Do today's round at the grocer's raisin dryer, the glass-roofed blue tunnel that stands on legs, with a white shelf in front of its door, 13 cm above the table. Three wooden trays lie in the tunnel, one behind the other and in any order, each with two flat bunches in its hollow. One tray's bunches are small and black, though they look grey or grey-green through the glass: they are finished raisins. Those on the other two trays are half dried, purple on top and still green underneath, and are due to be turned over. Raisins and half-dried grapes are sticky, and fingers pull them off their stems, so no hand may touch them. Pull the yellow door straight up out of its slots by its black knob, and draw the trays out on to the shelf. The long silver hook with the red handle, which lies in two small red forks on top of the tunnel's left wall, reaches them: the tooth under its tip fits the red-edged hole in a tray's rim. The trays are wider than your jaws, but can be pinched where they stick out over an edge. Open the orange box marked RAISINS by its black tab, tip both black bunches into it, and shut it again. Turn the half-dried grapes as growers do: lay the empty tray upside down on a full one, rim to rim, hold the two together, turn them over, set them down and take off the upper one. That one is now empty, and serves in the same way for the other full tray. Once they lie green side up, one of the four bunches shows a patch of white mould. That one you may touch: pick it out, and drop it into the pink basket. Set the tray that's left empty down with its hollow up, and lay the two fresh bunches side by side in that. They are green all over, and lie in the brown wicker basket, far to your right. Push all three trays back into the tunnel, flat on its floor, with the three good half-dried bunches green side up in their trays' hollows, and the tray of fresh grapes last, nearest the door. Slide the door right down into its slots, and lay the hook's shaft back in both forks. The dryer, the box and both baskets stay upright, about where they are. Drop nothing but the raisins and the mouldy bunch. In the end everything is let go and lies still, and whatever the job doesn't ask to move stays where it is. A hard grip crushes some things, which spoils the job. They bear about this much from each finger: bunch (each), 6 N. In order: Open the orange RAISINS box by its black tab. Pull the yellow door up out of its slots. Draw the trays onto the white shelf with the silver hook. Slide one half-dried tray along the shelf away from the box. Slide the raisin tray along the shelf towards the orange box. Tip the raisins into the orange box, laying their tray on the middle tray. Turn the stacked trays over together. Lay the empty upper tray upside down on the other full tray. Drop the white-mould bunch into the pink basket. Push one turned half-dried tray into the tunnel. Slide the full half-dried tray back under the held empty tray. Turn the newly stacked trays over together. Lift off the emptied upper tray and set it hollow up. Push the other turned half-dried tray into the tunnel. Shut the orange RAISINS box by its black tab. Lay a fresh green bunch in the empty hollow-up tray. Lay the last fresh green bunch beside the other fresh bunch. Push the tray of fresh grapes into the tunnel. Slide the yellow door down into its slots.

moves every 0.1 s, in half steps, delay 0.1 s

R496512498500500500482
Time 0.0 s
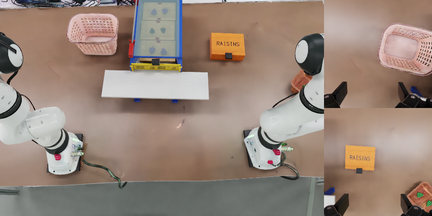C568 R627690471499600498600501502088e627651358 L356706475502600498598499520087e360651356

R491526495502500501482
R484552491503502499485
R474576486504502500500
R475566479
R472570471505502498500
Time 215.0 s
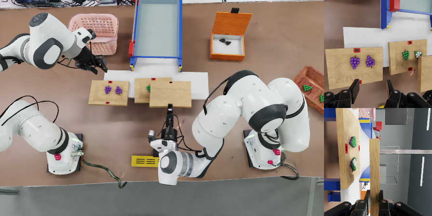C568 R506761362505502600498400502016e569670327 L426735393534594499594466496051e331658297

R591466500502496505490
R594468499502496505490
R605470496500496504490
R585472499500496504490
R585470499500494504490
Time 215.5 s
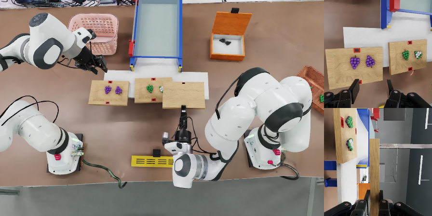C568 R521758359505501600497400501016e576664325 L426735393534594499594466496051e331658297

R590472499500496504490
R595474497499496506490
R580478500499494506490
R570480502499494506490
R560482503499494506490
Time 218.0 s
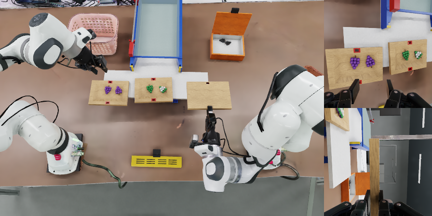C568 R549751355502500600500400500017e599652319 L426735393534594499594466496051e331658297

R497506501
R496506498
R496504498
R496504495
R496504495
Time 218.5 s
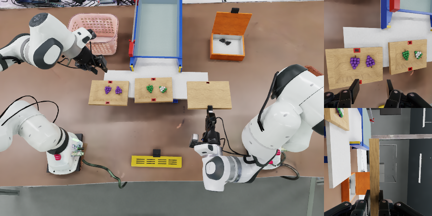C568 R549752355503501600500400501017e599652320 L426735393534594499594466496051e331658297

R497504496
R496504498
R496502498
R496500498
hold
R497496501
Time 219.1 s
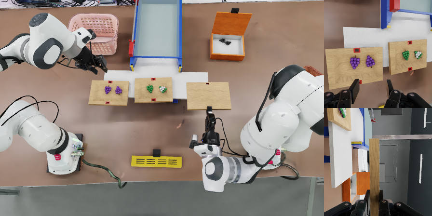C568 R549753355503502600500400502017e598652320 L426735393534594499594466496051e331658297

R499494502
R501494503
R502494501
R502494501
R502496501
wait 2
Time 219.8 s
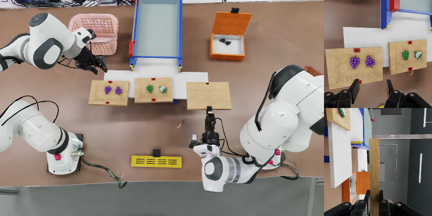C568 R549752355503501600500400501017e598652320 L426735393534594499594466496051e331658297

hold
hold
L509504500500496504460
L518506501500494509460
L538516500498484520460
L558524502496478528461
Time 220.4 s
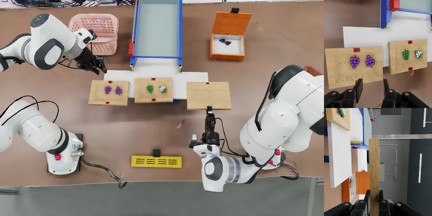C568 R549752355503501600500400501017e598652320 L427736393533594499594467496035e333657297

L577530510496472537470
L587534516496468541479
L593536521497466539488
L598538521496466537500
L583532523495470529500
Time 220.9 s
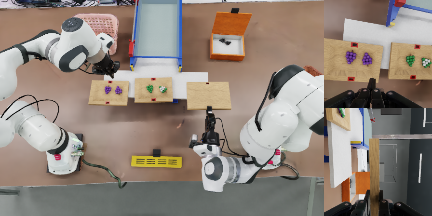C568 R549752355503501600500400501017e598652320 L439741390514599501598486513000e346650305

L584532521495470522500
L585532519495468518500
L584530516497466514500
L592532516498466512500
L597534514500464509500
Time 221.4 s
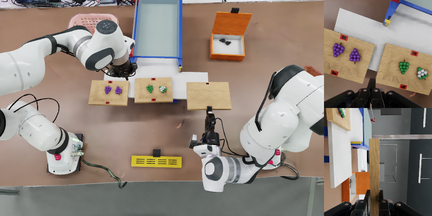C568 R549752355503501600500400501017e598652320 L454747390503600500595497531000e362646318

L599536515501466507500
L602538517503464504500
L607540517502464501500
L606540519502464501500
L607540517502466501500
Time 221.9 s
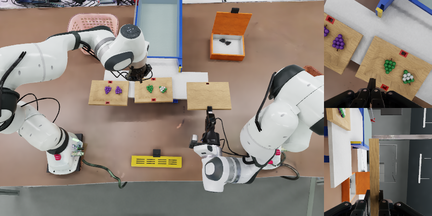C568 R549752355503501600499400501017e598652320 L470753390500600499587500550000e374646329

L607538517502466501500
L602536514503468499500
L582530513503476499500
L571526511503480499500
L561522513503482499500
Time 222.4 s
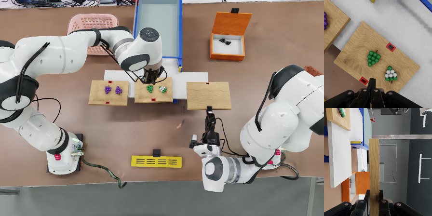C568 R549752355503501600499400501017e598652320 L485759390500600499577501564000e384649340

L557520513504484500500
L551518512504486500500
L545516509504488500500
L536514508504490500500
L533512511504490500500
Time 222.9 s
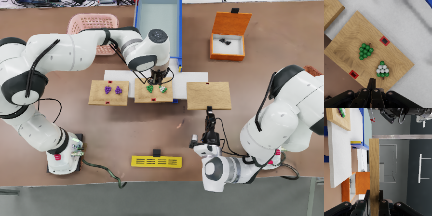C568 R549752355503501600499400501017e598652320 L492761390500600498571501570000e389651345

L531512510504492500500
L531514510504492500500
L531514510504492500500
L525512509504492502500
L519510511504494502500
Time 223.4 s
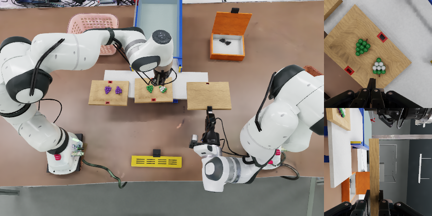C568 R549752355503501600499400501017e598652320 L495762390500600498569501573000e392652346

L515508510
L512506511
L510506510
L509506509
L507506508
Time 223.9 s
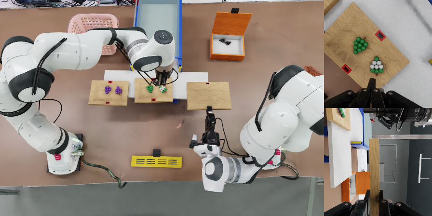C568 R549752355503501600499400501017e598652320 L496763391500600499567501574000e393653347

L503506506
L500502504
hold
hold
L496498498
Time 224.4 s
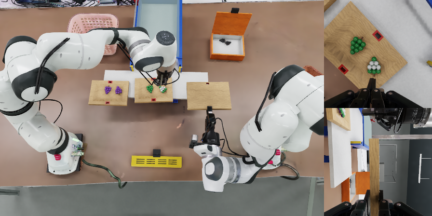C568 R549752355503501600499400501017e598652320 L498764392500600500567500574000e394654348

L496498498
L496498498
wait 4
L498498499501500498540
L498498499501500498540
L498498499501500498540
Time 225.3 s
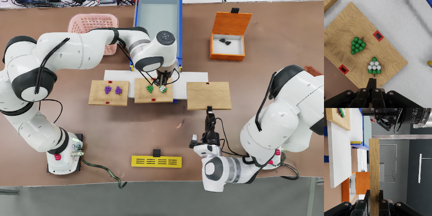C568 R549752355503501600500400501017e598652320 L497764391499600500567500574006e394654348

L498498499501500498531
L498498499501500498522
L498500499500500500514
L498500499500500500505
hold
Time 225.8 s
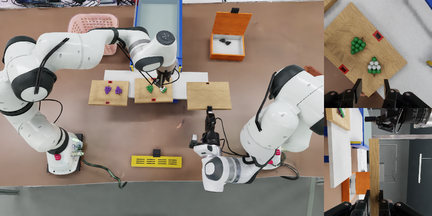C568 R549752355503501600500400501017e598652320 L497763391500600500567500574042e394654348

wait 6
L497508501501500498500
L496514503502500496500
L492528507506500494500
L490540510508500490500
L485552515511500488500
L482556515513500489500
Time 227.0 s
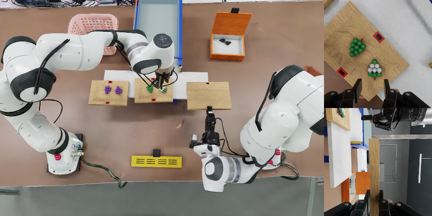C568 R549752355503501600500400501017e598652320 L496767392502600502567497574042e393653348

L484544512511500492500
L488538509508500493500
L495530509507500495500
L498522508506500494500
L503522506505500496500
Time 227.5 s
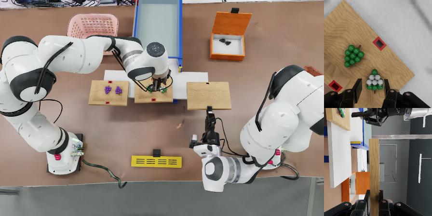C568 R549752355503501600500400501017e598652320 L493776394506600507567491574042e393653348

L506522506
L509522505
L509518505
L511520504
L513522505
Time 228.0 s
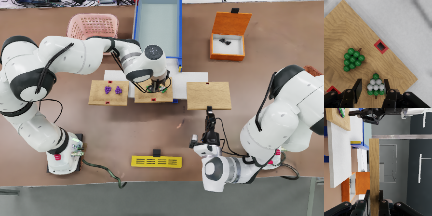C568 R549752355503501600500400501017e598652320 L492778394506599508567490574042e393653348

L516524504
L518526505
L518524505
L518520505
L516516504
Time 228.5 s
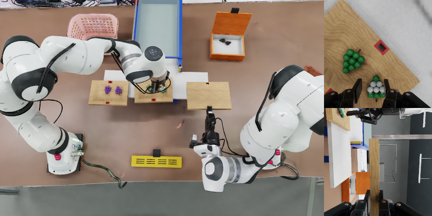C568 R549752355503501600500400501017e598652320 L492780394506599508567490574042e394654349

L516514504
L514512503
L512508502
L510502503
L507498504
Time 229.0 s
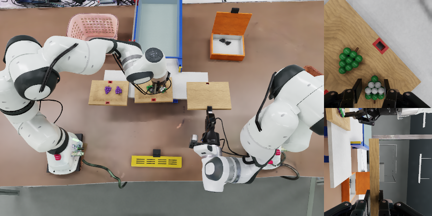C568 R549752355503501600500400501017e598652320 L493782394507599508567489574042e395655350

L505496503
hold
hold
hold
L496500500
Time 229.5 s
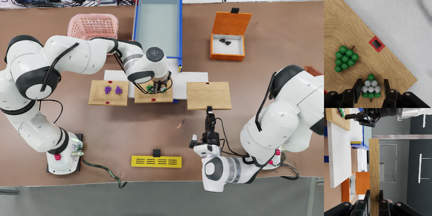C568 R549752355503501600500400501017e598652320 L494782395508599508567489574042e395655350

L496500500
L496500500
L496500498
L496500498
L496500498
L496500498499500502493
L496500498499500502493
L498500499500500500495
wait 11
L498500499500500500506
L498500499500500500506
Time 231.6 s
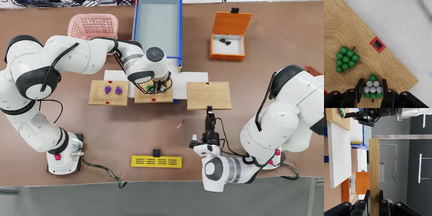C568 R549752355503501600500400501017e598652320 L494782395507599508567489574036e395655350

hold
hold
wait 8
L500498500500500500493
L500498500500500500493
L500498500500500500495
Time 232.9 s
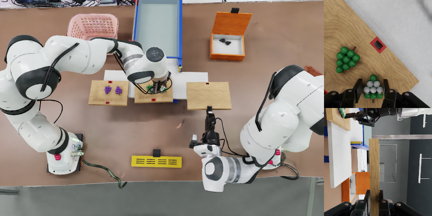C568 R549752355503501600500400501017e598652320 L494782395507599508567489574038e395655350

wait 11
L498494499
L498486499
L496474498
L496464495
L496446495
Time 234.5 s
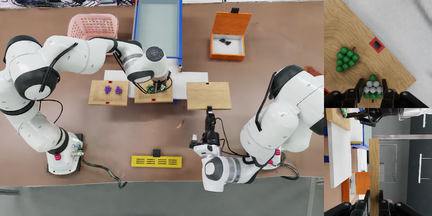C568 R549752355503501600500400501017e598652320 L494780395508599509566488574035e394654349

L498432495
L500424496
L502420496
L504434497
L505448496
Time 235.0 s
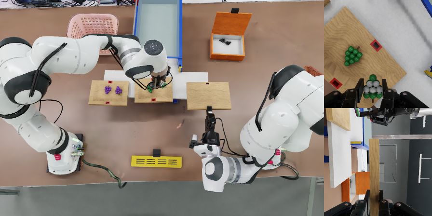C568 R549752355503501600500400501017e598652320 L493768395507599510565488575035e390651345

L505470496
L506488497
L506498497
L506502497495504502500
L506502497
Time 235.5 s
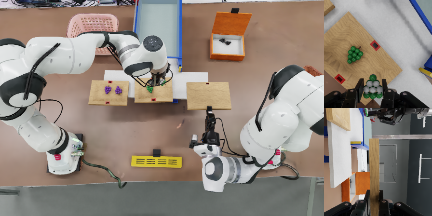C568 R549752355503501600500400501017e598652320 L493763395507599510565487575035e388650343

L508502498
L508502498
L509502500
L508504502
L505506503
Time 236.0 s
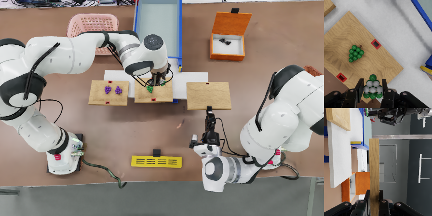C568 R549752355503501600500400501017e598652320 L493762394507599509567489574035e388650343

L503506504
L501504503
hold
hold
hold
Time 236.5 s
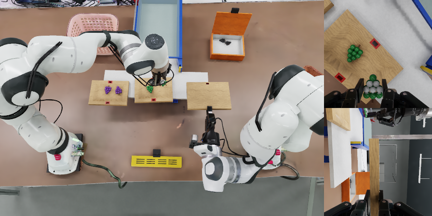C568 R549752355503501600500400501017e598652320 L494763395507599508567490574035e389651344

hold
L489498508
L479496518
L458494536496500503500
L439492553495500504500
L444492545
L438488551498498504500
L433486548497500505500
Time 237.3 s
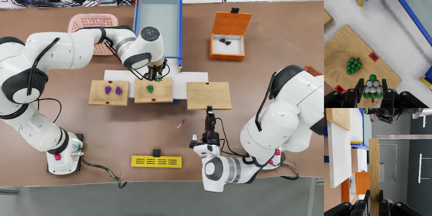C568 R549752355503501600500400501017e598652320 L488763402505600505567493574035e388651345

L423484554496500507500
L440486540
L438486543
L437486545496500503500
L426488553
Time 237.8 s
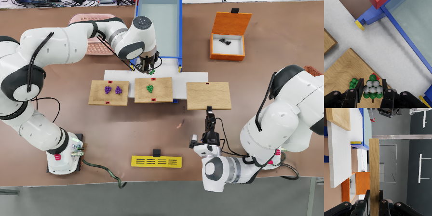C568 R549752355503501600500400501017e598652320 L478763412502600502567497574035e385650346

L438488543
L436488547499500502500
L434490546
L426490553498500504500
L440490540
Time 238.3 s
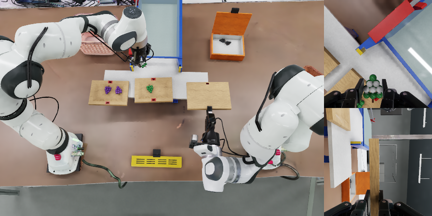C568 R549752355503501600500400501017e598652320 L467762422501600500567499574035e383650348

L438490543
L436490547
L429490555
L440490543
L439492544
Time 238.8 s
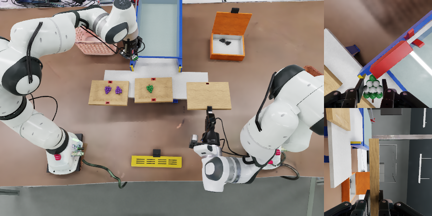C568 R549752355503501600500400501017e598652320 L456762432500600499567500574035e381650349

L437492548
L418492567
L415492568505498503500
L395492588506496506500
L373492608510496508500
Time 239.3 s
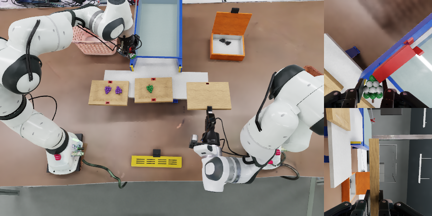C568 R549752355503501600500400501017e598652320 L454762433504600496569500573035e380650350

L373492608509494509500
L373492608512494511500
L373494608514492512500
L373494608516492513500
L373494608516490513500
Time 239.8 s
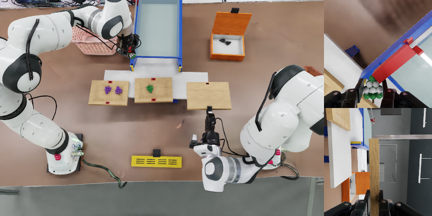C568 R549752355503501600500400501017e598652320 L454762433506600494570501571035e380650350

L373494608516490513500
L373494608516490513500
L374494606516490513500
L374494606516490513500
L374494606516490513500
L374494606516490513500
L374494606516490513500
L374494606516490513500
L500500500500500500500
hold
L506500494
L506500494
L506500494
L503500495
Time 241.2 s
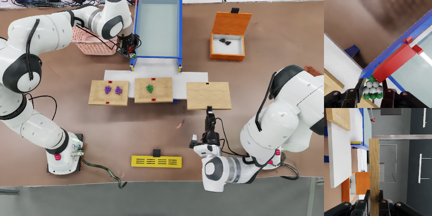C568 R549752355503501600500400501017e598652320 L455762433506600493570500571035e380650350

hold
hold
hold
hold
hold
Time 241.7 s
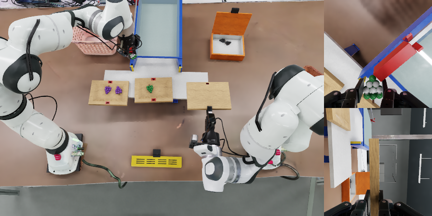C568 R549752355503501600500400501017e598652320 L455762433506600493571500571035e380650350

hold
hold
hold
L503496495504498505500
L506492489510500508500
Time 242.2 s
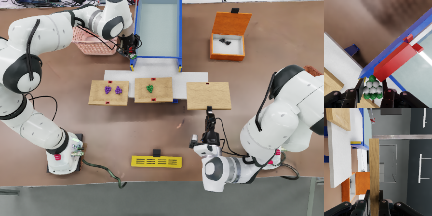C568 R549752355503501600500400501017e598652320 L455762433506600493570501571035e381650350

L505482487512500511500
L502470488516502513500
L497452494513502509500
L489438499508502507500
L472442514506500506500
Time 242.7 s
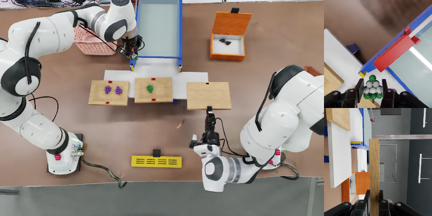C568 R549752355503501600500400501017e598652320 L458758430502600498570500572035e381650348

L459452530504500505500
L441472550504500505500
L426488564504502505500
L441496554503506504500
L438500555503506504500
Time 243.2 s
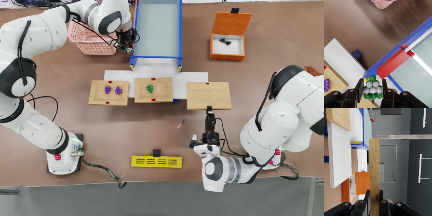C568 R549752355503501600500400501017e598652320 L451752436501600499568500574035e378648346

L438500560503508504500
L434500567503508504500
L428500574503508504500
L425502580503508504500
L425504580501508503500
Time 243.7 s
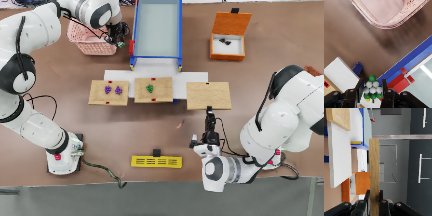C568 R549752355503501600500400501017e598652320 L439751445501600500568499574035e376649348

L449504561501508503500
L449506561500508504500
L448504563500508504500
L438504571500506504500
L450504559501506503500
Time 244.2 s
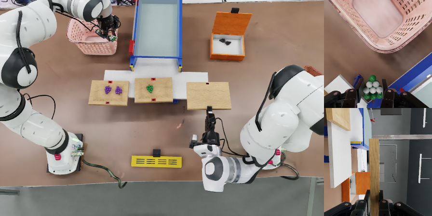C568 R549752355503501600500400501017e598652320 L428751455501600500568499573035e375650352

L445508563501506503500
L442510564499508502500
L436512572499508502500
L430524578499508502500
L432534579499506502500
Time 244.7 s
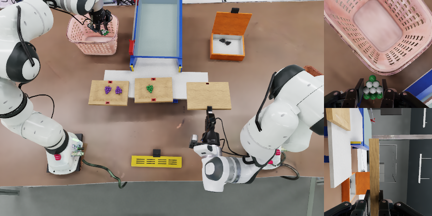C568 R549752355503501600500400501017e598652320 L416752466501600501568499573035e375651356

L436542576499506502500
L442554573499506502500
L447560572500506500500
L455562569501506498500
L470550559502506496500
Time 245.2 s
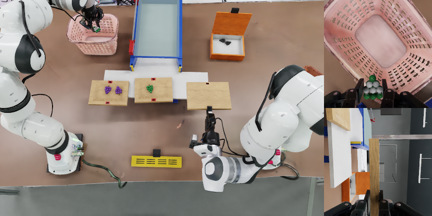C568 R549752355503501600500400501017e598652320 L404759476499600499568502573035e375655364

L476546553504506497500
L480538549504506497500
L482534545504506497500
L482532541504506497500
L484528537504506497500
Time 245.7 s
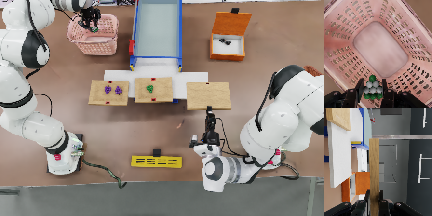C568 R549752355503501600500400501017e598652320 L398766481499600498568502573035e375659370

L489524533504506497500
L493522530504506497500
L493520530504506497500
L491522529504506497500
L488522530505506496500
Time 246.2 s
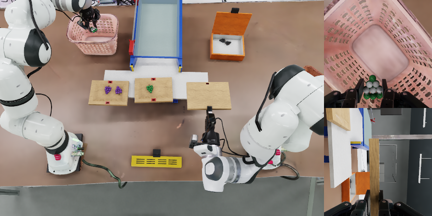C568 R549752355503501600500400501017e598652320 L396769484498600498568502573035e376660373

L491520529505506496500
L493516526504506497500
L496512523504506497500
L500510521504506497500
L499510518504506497500
